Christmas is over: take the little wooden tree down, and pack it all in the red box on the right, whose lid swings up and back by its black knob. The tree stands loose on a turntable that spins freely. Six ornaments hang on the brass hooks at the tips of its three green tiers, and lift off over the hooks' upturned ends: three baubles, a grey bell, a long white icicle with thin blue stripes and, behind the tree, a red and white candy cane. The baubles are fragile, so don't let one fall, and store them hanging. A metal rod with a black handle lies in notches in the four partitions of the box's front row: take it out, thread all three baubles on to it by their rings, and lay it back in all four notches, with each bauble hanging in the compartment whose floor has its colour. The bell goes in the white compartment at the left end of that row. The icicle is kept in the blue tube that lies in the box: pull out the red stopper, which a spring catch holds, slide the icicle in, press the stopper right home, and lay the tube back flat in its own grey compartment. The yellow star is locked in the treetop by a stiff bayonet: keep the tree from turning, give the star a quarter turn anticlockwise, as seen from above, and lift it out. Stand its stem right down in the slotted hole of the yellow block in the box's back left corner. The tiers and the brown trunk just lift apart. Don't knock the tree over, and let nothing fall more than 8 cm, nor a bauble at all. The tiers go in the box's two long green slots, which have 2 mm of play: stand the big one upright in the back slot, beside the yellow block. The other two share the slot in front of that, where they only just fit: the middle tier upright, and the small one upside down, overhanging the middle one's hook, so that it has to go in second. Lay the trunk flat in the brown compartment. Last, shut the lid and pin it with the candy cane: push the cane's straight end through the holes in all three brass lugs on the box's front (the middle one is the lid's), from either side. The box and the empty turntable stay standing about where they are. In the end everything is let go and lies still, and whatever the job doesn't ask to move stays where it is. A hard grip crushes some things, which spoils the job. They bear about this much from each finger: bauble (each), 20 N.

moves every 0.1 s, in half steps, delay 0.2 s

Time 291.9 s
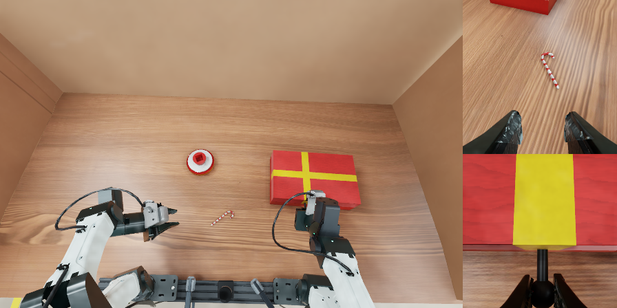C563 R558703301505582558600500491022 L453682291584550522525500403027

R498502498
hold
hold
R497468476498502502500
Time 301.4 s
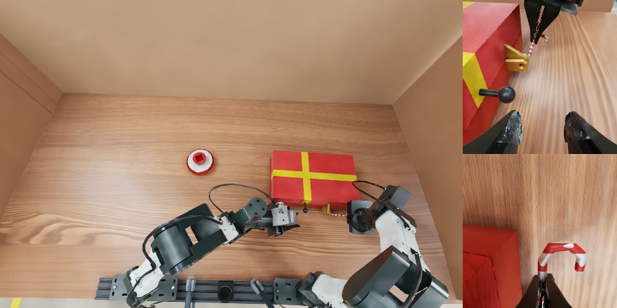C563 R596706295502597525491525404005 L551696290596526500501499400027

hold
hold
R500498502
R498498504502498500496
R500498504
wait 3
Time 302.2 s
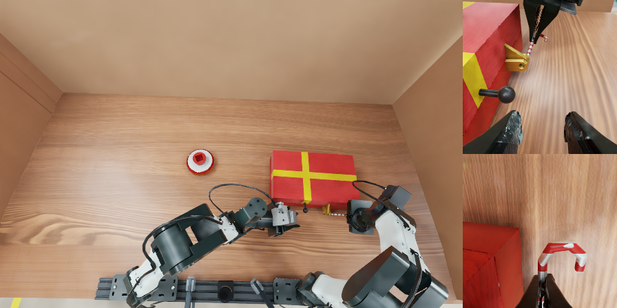C563 R596706295501597526491526404005 L551696290597526500501499400027

R496500506502496500496
R492498508502494500496
R492500508
R490500509500494500496
R491500511500494498496
R492500508
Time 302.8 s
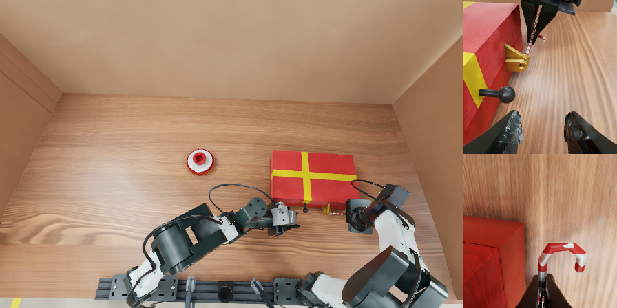C563 R595706296501596526493526404005 L551696290597526500501499400027

R498500504
hold
hold
R498500498500504500496
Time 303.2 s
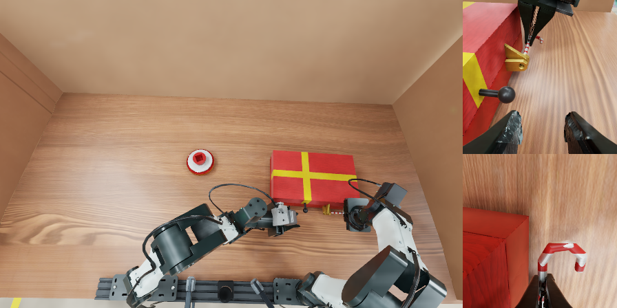C563 R594705297500596526495526404005 L551696290597526500501499400027

R496502494500510502496
R490502495500510502496
R486502497500508502496
R482502499
R478502499
R474502499
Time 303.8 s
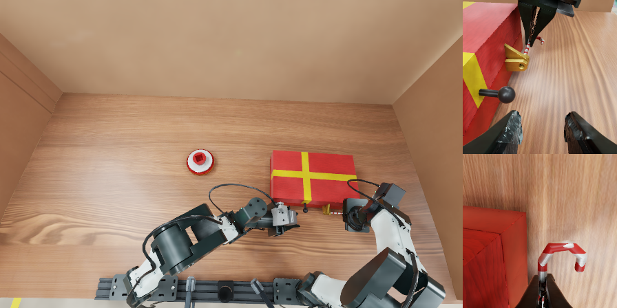C563 R592705297501597526492526404005 L551696290597526500501499400027

R474502499
R480502499
R482502499
R482502499
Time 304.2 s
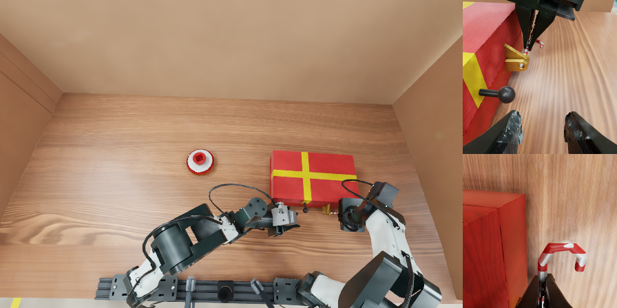C563 R589705297501597526492526404005 L551696290597526500501499400027

R484502499
R484502499
R482502499
R484502499
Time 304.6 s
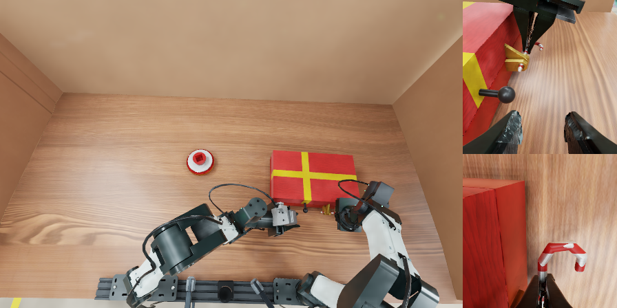C563 R587705297501597526492526404005 L551696290597526500501499400027

R488502499
R494502498
R496502498
R496502498
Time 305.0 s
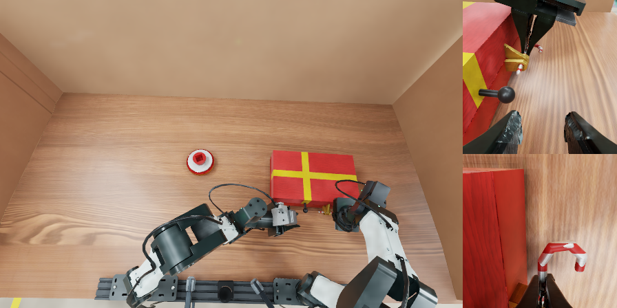C563 R585705297501597526492526404005 L551696290597526500501499400027

R496502498
R496502498
hold
hold
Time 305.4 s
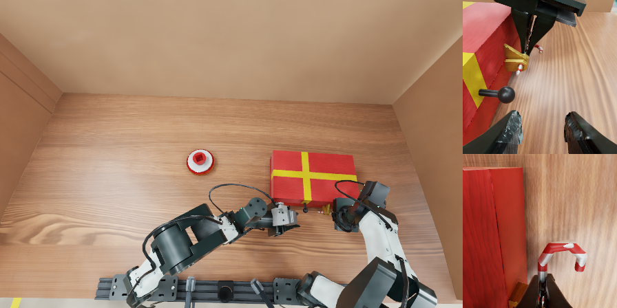C563 R585705297501596526491526404005 L551696290597526500500499400027

hold
hold
R500502500498500500514
R500502500498498500511
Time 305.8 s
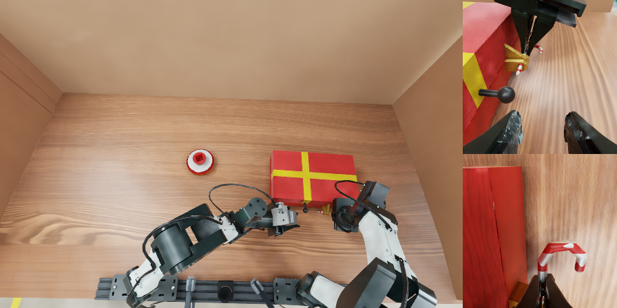C563 R584705297501596527490526404005 L551696290597526500500499400027

R500502500498500500507
hold
hold
hold
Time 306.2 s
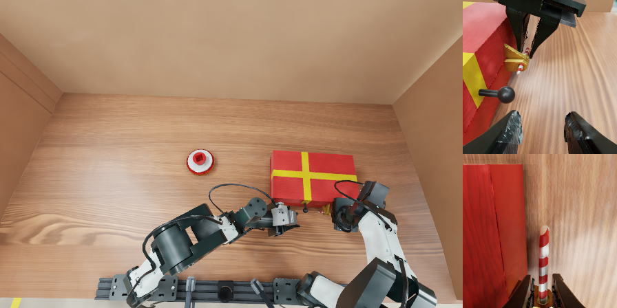C563 R584705297501596527491527404015 L551696290597526500500499400027

R508476492 L462476504
R513450483 L424452506
R529406476 L396430504
R544374470510500493500 L392408510
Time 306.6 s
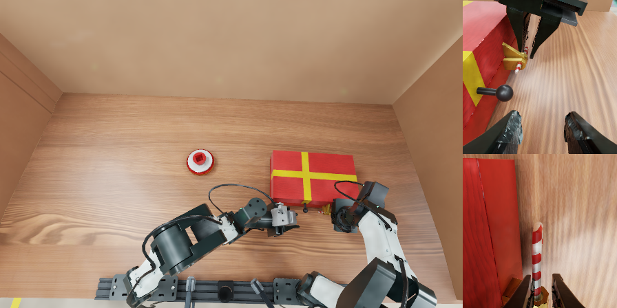C563 R583704295498597522490522403015 L547697288596528499500498400027

R551374475511498489500 L410418503506500496500
R547388477511496489500 L424442496
R535420482508494494500 L442462493
R527438486508494494500 L450472497
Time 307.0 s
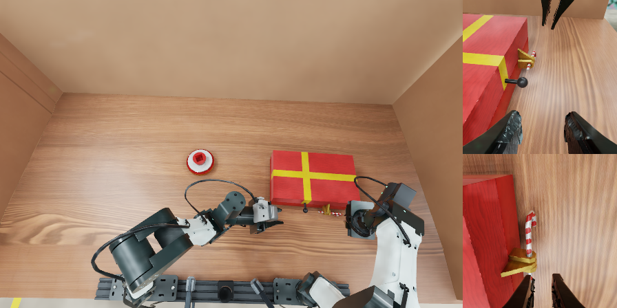C563 R588686288499597523488523403015 L533684290597526501501499400027

R520458495508494494500 L466482496
R514472499506494494500 L476488497
R512480501506496496500 L482496497
R512482501 L482498497
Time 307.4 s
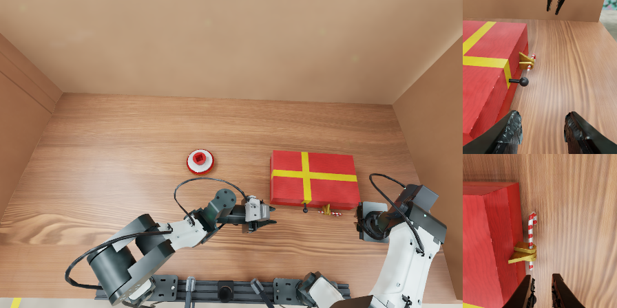C563 R590680287500597524490524404015 L529680290597525500500500400027

R512484501 L482498499
R512484501 L482496499
R508488502 L486494501
R504492500 L492496500
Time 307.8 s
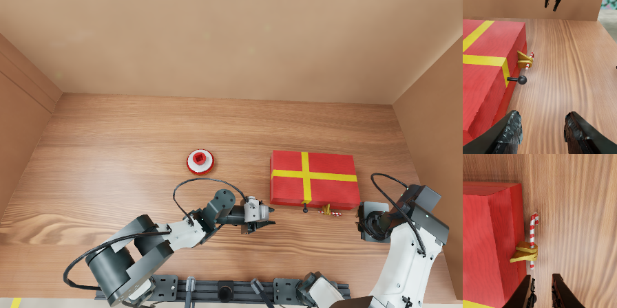C563 R591679287500597525490525404015 L527681290597526500500499400027

R502494500 L496500500
hold
hold
hold
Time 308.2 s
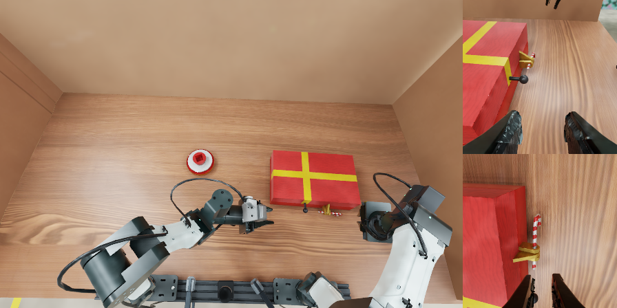C563 R591678287501596526491526404015 L527680290597526500500500400027

hold
hold
hold
hold
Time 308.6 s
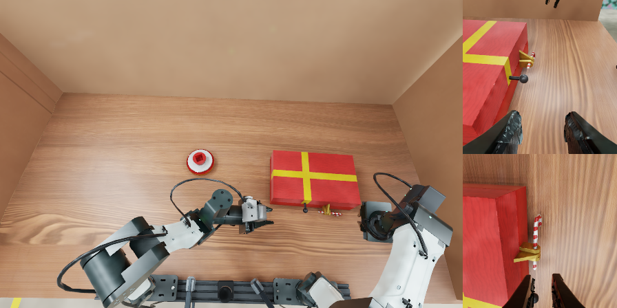C563 R591678287501596526491526404015 L526680290597526500500500400027

hold
hold
hold
hold
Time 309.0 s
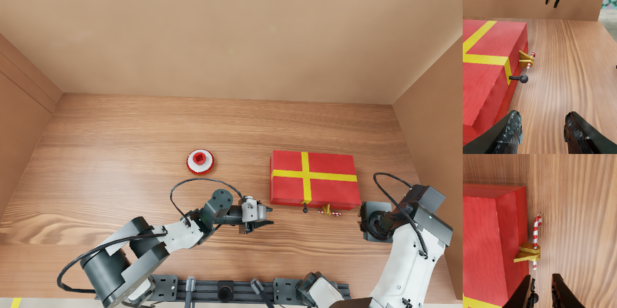C563 R591678287501596526491526404015 L526680290597526500500500400027

hold
hold
hold
hold
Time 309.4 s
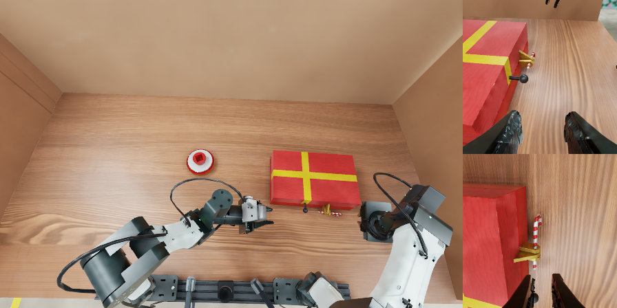C563 R591678287501596526491526404015 L526680290597526500500500400027

done
